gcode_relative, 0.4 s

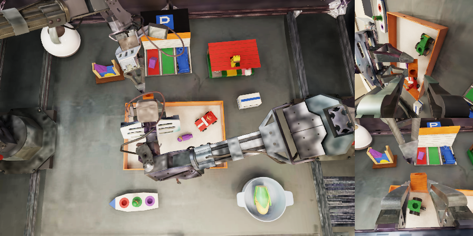R 80 66 102, 87 12 -48, 11 -99 -4, 30. L 124 81 133, -64 -29 -71, 71 11 -69, 32. Camera -108 -17 725, 22 1 -98, -4 -100 -2

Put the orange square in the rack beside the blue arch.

T1 G91 G1 X0.0 Y0.0 Z0.0 A0.0 B0.0 C0.0 S19.0
T2 G91 G1 X-7.8 Y0.6 Z-7.2 A0.0 B0.0 C0.0 S33.3
